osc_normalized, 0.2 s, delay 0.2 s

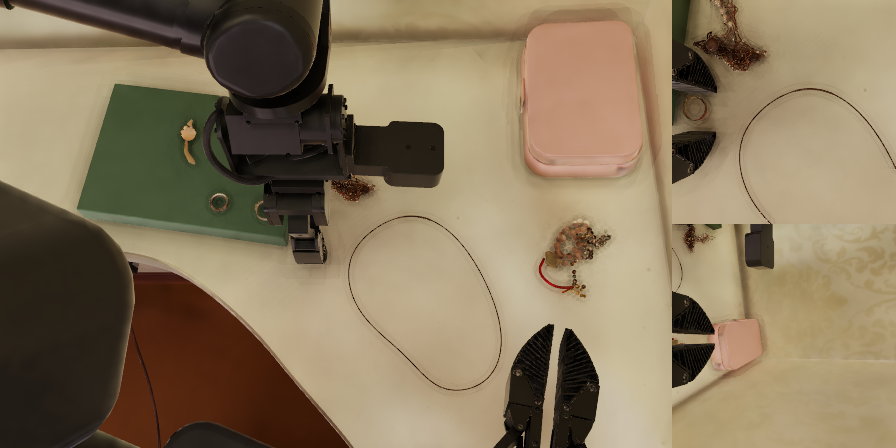R 257 -220 200, 95 16 -28, 16 -99 -3, 8. L 341 33 12, -1 0 -100, -94 -34 1, 35. Camera 68 -185 870, 31 22 -93, 38 -92 -9

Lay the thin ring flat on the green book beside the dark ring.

[0.000, 0.000, 0.000, 0.000, 0.000, 0.000, 0.86, 0.006, 0.000, -0.005, 0.000, 0.000, 0.000, 0.74]
